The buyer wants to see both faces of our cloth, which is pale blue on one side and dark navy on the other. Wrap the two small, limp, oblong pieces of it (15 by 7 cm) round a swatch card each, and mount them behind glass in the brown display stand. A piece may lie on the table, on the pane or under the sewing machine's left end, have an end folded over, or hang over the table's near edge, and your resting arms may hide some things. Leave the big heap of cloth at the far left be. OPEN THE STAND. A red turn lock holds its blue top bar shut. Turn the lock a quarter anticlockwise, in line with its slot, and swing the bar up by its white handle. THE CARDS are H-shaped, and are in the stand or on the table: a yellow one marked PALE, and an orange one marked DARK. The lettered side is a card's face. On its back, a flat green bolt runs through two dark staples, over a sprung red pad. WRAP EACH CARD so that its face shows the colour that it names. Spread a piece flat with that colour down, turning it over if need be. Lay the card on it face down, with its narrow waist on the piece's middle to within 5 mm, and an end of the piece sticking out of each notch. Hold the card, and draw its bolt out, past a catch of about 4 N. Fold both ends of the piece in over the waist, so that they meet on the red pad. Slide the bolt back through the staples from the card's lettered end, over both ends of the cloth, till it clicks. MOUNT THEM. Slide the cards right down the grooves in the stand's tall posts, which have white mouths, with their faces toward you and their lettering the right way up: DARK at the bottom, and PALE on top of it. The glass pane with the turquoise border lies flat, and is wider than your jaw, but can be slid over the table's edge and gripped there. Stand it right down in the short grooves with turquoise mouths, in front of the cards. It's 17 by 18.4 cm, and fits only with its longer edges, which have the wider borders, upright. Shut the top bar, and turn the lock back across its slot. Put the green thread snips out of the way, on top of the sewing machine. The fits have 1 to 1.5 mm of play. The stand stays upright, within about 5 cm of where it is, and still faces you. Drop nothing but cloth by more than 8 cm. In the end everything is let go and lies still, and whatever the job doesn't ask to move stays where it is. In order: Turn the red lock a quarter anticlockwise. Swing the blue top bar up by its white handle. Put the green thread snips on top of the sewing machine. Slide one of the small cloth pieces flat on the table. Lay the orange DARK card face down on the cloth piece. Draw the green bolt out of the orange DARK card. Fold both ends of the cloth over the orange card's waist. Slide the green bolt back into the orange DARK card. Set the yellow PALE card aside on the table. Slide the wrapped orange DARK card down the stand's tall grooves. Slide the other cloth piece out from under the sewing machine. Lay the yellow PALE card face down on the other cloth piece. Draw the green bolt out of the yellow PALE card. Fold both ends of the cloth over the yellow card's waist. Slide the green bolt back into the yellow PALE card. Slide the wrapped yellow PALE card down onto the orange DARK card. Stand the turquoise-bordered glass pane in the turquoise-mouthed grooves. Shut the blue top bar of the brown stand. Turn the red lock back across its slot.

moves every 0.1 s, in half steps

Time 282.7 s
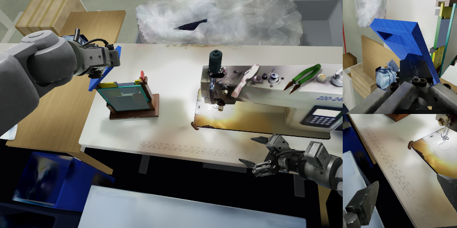C563 R528684305435562545557500582078e636608207 L427638368500577564503564423000e399543243

L543556493
L537560491
L535566494
L529562492
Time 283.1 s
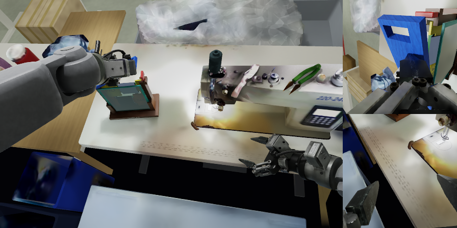C563 R528684305435562545557500582078e636608207 L435649368500577564502564423000e401545250

L521558491
L515552494
L509540495
L505534493
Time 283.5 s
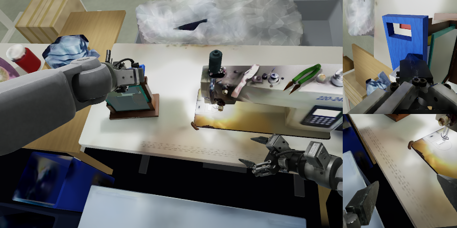C563 R528684305435562545557500582078e636608207 L437656368501577563502563423000e402547254

L505532495
L505534495e516500516
L501522494e517494510
L499518494
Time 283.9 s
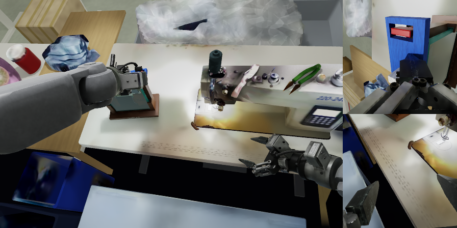C563 R528684305435562545557500582078e636608207 L438661368501577564502564423000e404548257

L497518494
L500522496
L500522496
L499520494
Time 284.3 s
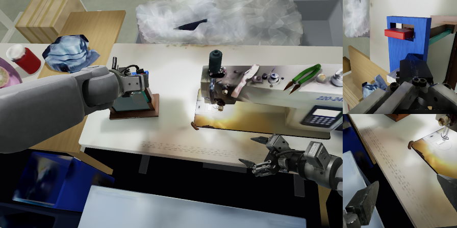C563 R528684305435562545557500582078e636608207 L439664368501577563502563423000e404548259

L500518496
L500512496e513496504
L499508494e512494503
L499506494
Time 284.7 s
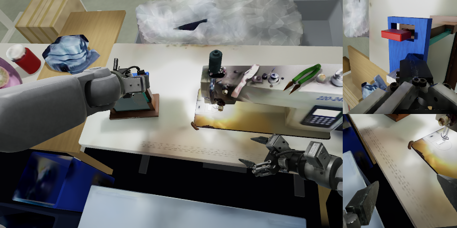C563 R528684305435562545557500582078e636608207 L439665368500577564502564423000e406548259

L499506494
L499506494
L499506494
L499506494
L499506494
L512492482
L527478471
L548480478
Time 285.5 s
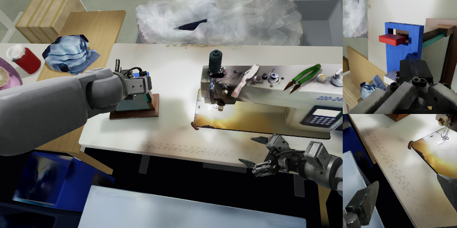C563 R528684305435562545557500582078e636608207 L442663365500578563503563422000e407547258

L554490493
L536500498
L517504510e532492512
L507506525e536494518
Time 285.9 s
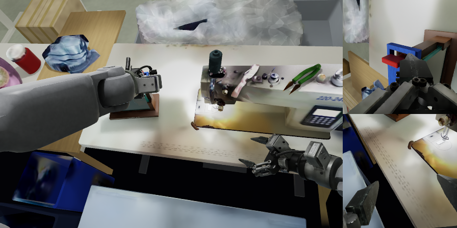C563 R528684305435562545557500582078e636608207 L449663366501578563502563422000e412545260

L493504525
L478502517
L475502507
L476500505
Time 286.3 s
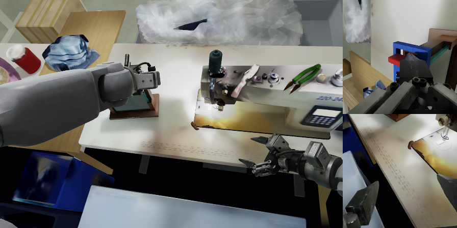C563 R528684305435562545557500582078e636608207 L448663369501578563502563422000e413545261

L476500503
L478500503
L481498508
L483496512
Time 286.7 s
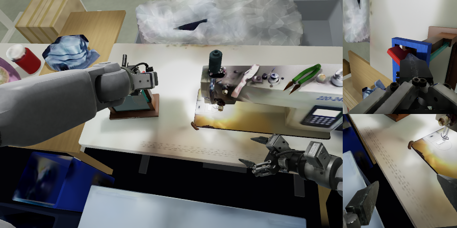C563 R528684305435562545557500582078e636608207 L446664369501578562502562422000e412546261

L480496517
L482496514
L487496510
L491496505
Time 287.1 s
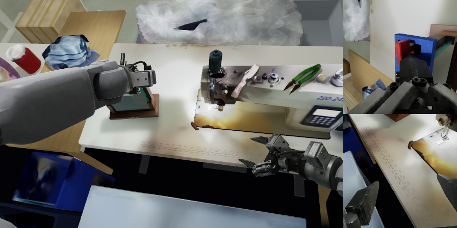C563 R528684305435562545557500582078e636608207 L444664370501578562502562422000e412546261

L491496505
L491496505
L495498505
L497498504
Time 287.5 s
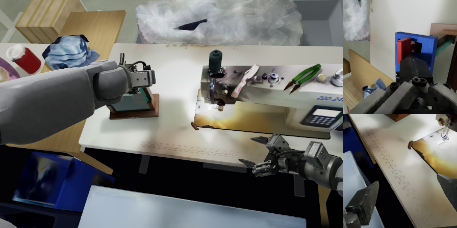C563 R528684305435562545557500582078e636608207 L444664370501578562502562422000e412546260

L497496504
L496496502
L493480475
L491464447
L495458428
L499464424
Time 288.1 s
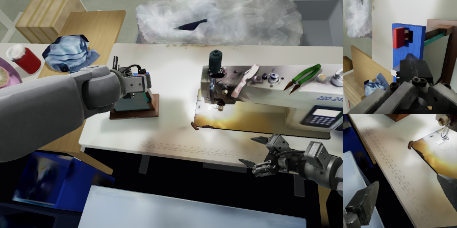C563 R528684305435562545557500582078e636608207 L442657361500577564502564423000e409542251

L496464422
L496462422
L500478450
L501496478
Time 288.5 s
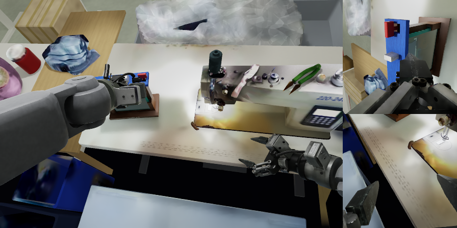C563 R528684305435562545557500582078e636608207 L441650351500577564502564423000e406538240

L501506492
L501504494
L503502494
L503502494
L501502496
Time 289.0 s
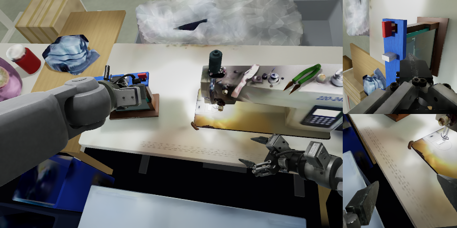C563 R528684305435562545557500582078e636608207 L441651350500578563502563422000e405538239

hold
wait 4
L493516477496502497518
L484532452491504493518
L482530456491504495515
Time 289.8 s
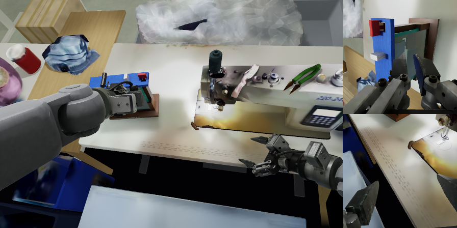C563 R528684305435562545557500582078e636608207 L440655345504580560502560420014e402539237

L482530456491504495523
L482534450491506493519
L483530458491504495514
L482530456491504495522
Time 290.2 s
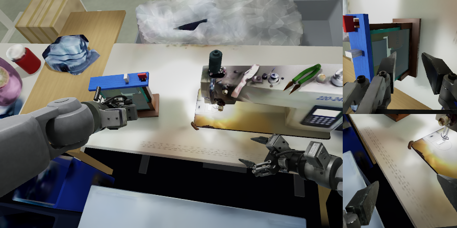C563 R528684305435562545557500582078e636608207 L437661336509583555502555417036e396541232

L482534450491506495518
L482530456491502495514
L485528460491502495522e469518480
L485528460493504495519e467520478
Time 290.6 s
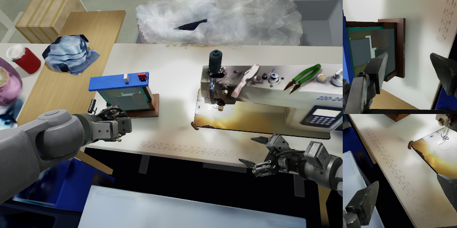C563 R528684305435562545557500582078e636608207 L434666329513585551501551414056e392543229

L485530458491504495514
L491516475494502497500
L492512483496502499518
L492512481498502498518
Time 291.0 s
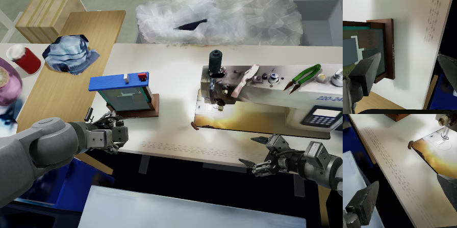C563 R528684305435562545557500582078e636608207 L432670322517587546500547412078e389545226

L491514477498502498514
L494512483498502498505
L494510487498502498500
L493510489496502499500
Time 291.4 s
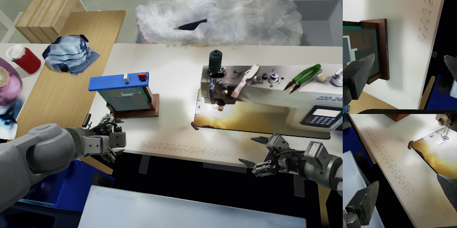C563 R528684305435562545557500582078e636608207 L431673318519588544499545411087e387546224

L494508487
L493508491
L495506491500500498500e489508493
L497504494e489508495
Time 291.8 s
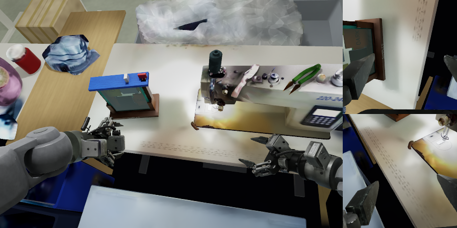C563 R528684305435562545557500582078e636608207 L430674316520588543500544410087e386547223

hold
hold
hold
hold
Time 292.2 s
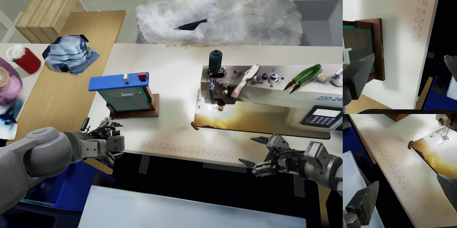C563 R528684305435562545557500582078e636608207 L430674316520588543500544410087e386547223

hold
hold
hold
hold
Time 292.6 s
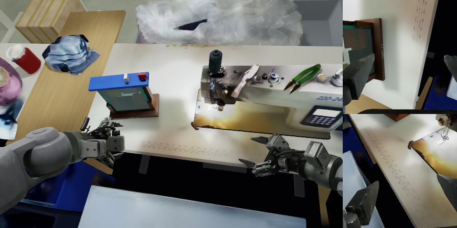C563 R528684305435562545557500582078e636608207 L430674316520588543500544410087e386547223

hold
hold
hold
hold
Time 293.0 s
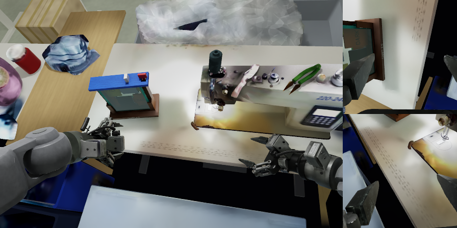C563 R528684305435562545557500582078e636608207 L430674316520588543500544410087e386547223

done
